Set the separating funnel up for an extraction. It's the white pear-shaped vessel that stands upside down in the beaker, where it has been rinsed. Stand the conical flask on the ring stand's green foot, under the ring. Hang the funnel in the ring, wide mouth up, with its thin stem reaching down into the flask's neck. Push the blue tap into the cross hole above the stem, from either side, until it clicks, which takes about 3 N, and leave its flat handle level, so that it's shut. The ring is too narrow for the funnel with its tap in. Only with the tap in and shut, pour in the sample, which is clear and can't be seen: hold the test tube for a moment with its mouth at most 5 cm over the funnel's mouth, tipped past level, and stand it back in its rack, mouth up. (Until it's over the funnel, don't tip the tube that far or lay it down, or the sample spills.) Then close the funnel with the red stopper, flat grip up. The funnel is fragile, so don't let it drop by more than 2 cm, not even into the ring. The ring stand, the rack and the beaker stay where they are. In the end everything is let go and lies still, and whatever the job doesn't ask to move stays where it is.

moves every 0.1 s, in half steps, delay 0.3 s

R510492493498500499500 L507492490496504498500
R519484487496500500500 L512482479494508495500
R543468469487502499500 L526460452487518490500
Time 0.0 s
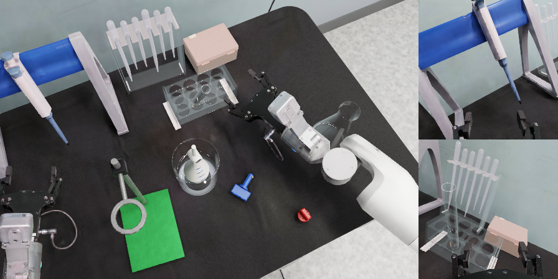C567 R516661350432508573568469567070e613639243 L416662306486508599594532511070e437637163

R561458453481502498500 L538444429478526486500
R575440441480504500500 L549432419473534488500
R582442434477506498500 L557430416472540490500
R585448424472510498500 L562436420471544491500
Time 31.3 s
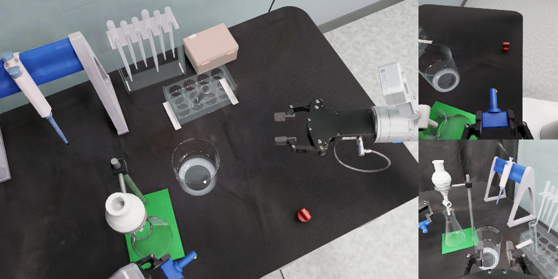C567 R526630308402518504504498600035e643587254 L486654257565560547560499420039e408597156

R411522401498494510500 L407472498489488504490
R408520408496494509500 L416476517489484506490
R406518416496494509500 L427480526489484506490
R402514440497494507500 L456484539493490501490
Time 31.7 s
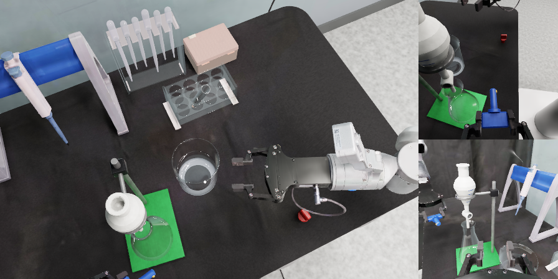C567 R509635289401511501501498600035e638594259 L469647251565562544559496419040e408586148

R399508466498496504500 L476490548497494501490
R424502488 L493494541
R450496495 L498494530
R477496503 L500496515
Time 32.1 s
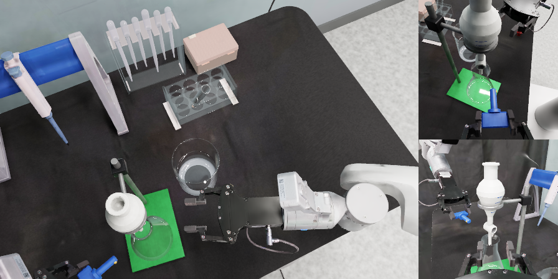C567 R490639276400506498498500600035e629605264 L457645257559567545566492425040e408586149

R489492504 L499498508
R496492505
R496492505
R496492505
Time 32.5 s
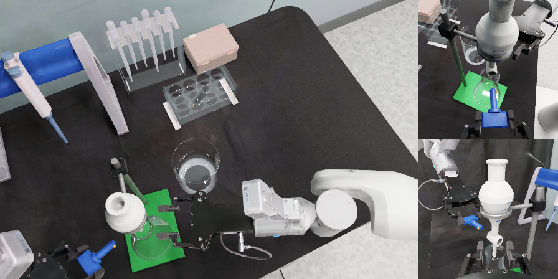C567 R481640274400506497497501600035e622611267 L456644261559567546567492426040e407589153

R496492505
R498494504
R499496502
hold
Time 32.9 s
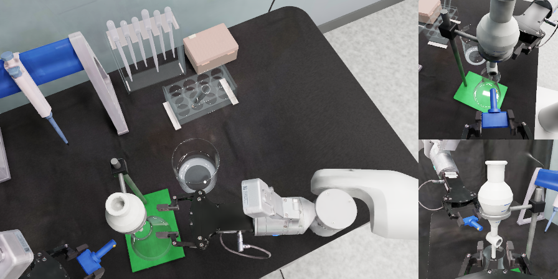C567 R481639274400506497497500600035e622611267 L456644262559567546567492426040e407590153

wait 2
R487500501 L505498502
R472500498 L508498506
R458500496 L513496510498498499490
R451500496 L516496514
R455500497500500500494 L518496513499500502490
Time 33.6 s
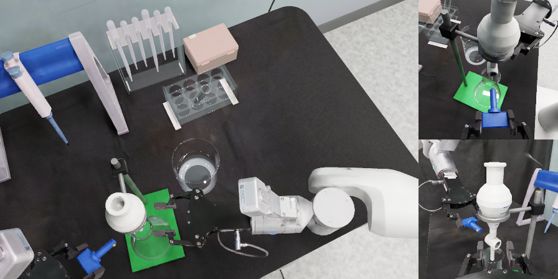C567 R479639275400506497497500600035e620612268 L456644262558567545567492426040e407590154

R461500498500500500494 L516496509
R478500499499500502466 L508496506
R492500499499500502469 L503498503
R500502500500500500481
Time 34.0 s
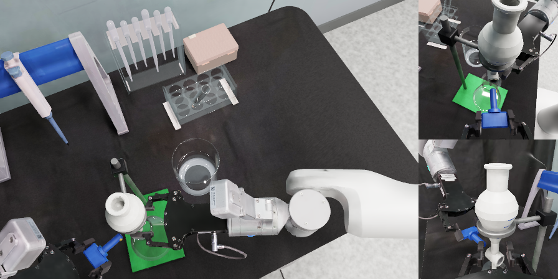C567 R470639274400506497497500600032e613615270 L459644264558568545567491427040e407592156

R501502498500500500488
R500502500500500500489
R500502500500500500489
hold
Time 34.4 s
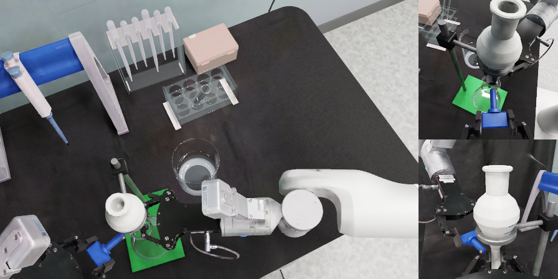C567 R469639274400505497497500600012e611616271 L460643265558568545567492426040e407593157

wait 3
L505500504
L509502509
L515500511
L515500511
L515502511
L515502511
L510498507
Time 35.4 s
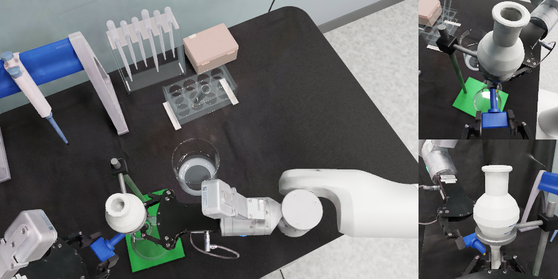C567 R469639274400505497497500600012e611616271 L461643266557568545567492427040e407594158

L505498502
hold
hold
L507500503
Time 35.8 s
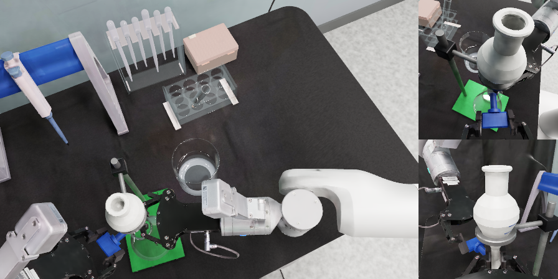C567 R469639275400505498498500600012e611616271 L463644268557569545568492427040e407595161

L510500507
L513500510
L515500511
L515500511
L515500511
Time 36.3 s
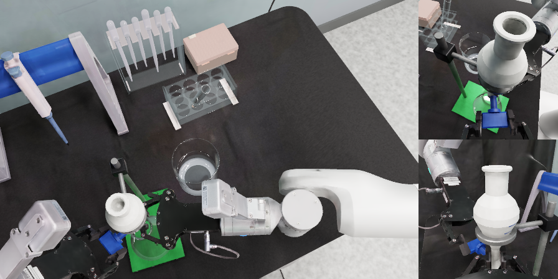C567 R469639275400505498498500600012e611616271 L464644269557569545568492427040e407596162

L515500511
L513500510
L508500506
hold
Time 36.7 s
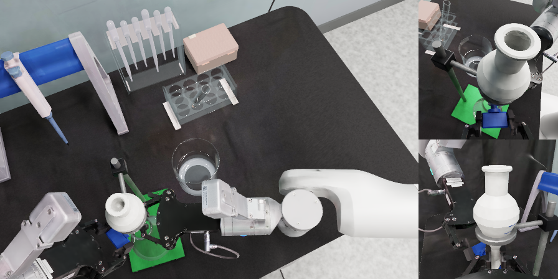C567 R469639275400505498498500600012e611616271 L467644271557569545568492427040e407598165

hold
hold
R501502498500500500514 L500500500
R501502498500500500512
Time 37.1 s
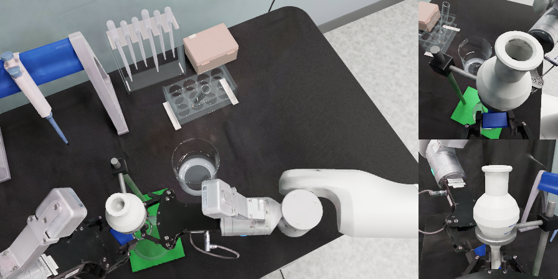C567 R469639275400505498498500600012e611616271 L468644272557569545567492427040e407599166

R501500498500498500509 L500500500500500500505
hold
R514498504 L498500499500500500514
R528496506
R558496513 L498502499500500500515
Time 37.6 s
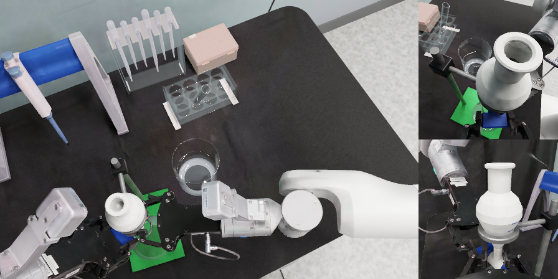C567 R469639274400505497497500600022e612616270 L468644272558568545567492426040e407599166

R579496520 L498502499498500499508
R583500559 L486500487
R574502588 L476500476
R571504611 L467500457502502501500
